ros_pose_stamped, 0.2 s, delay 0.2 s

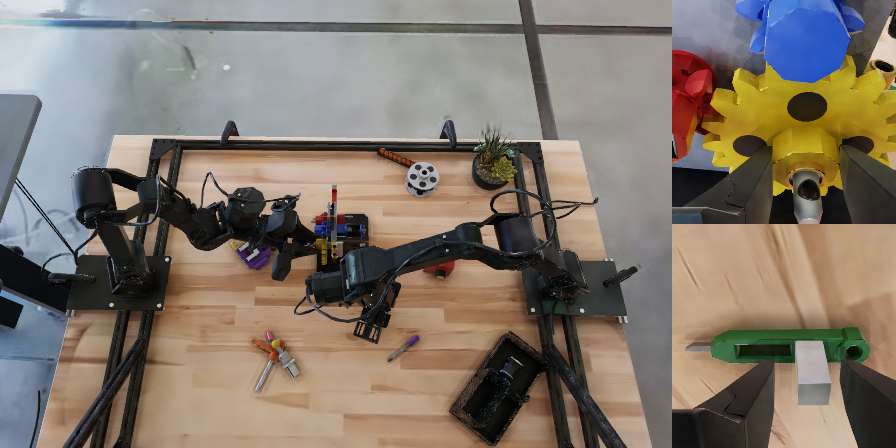R -57 -88 31, -7 -24 -97, 94 -34 1, 27. L 77 64 74, -7 -92 -38, -99 1 16, 26. Camera -300 14 1030, 41 1 -91, 1 -100 0
right_pose: {position: {x: -0.0574, y: -0.0877, z: 0.0306}, orientation: {x: 0.813, y: 0.569, z: -0.100, w: 0.078}}
right_gripper: {position: 0.0267}
left_pose: {position: {x: 0.0767, y: 0.0642, z: 0.0743}, orientation: {x: 0.615, y: -0.559, z: 0.343, w: 0.438}}
left_gripper: {position: 0.0260}

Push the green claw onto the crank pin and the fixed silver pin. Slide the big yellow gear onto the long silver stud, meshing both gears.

right_pose: {position: {x: -0.0574, y: -0.0878, z: 0.0306}, orientation: {x: 0.812, y: 0.569, z: -0.100, w: 0.079}}
right_gripper: {position: 0.0000}
left_pose: {position: {x: 0.0767, y: 0.0639, z: 0.0743}, orientation: {x: 0.615, y: -0.559, z: 0.343, w: 0.438}}
left_gripper: {position: 0.0000}
